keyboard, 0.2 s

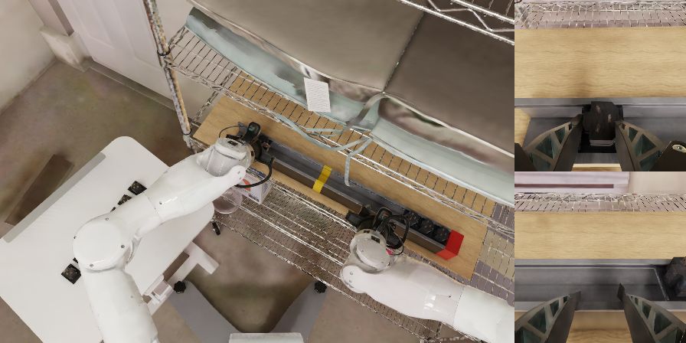R 340 968 332, 40 58 71, 87 1 -50, 42. L 26 964 544, 36 71 61, 87 -1 -50, 30. Camera 1206, 1 90 43, 100 -2 0

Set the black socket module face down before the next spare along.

R> x1 L> a14 w8 x1
